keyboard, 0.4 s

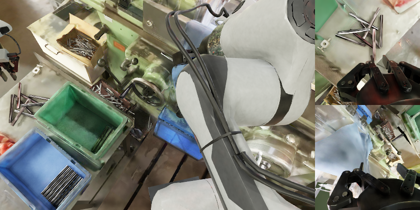R 146 447 344, -12 88 46, -97 -2 -22, 88. L -499 750 435, 4 97 -23, -98 0 -19, 29. Camera 848, 10 90 42, 99 -11 0

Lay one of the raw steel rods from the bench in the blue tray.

L> d1 f31 s6
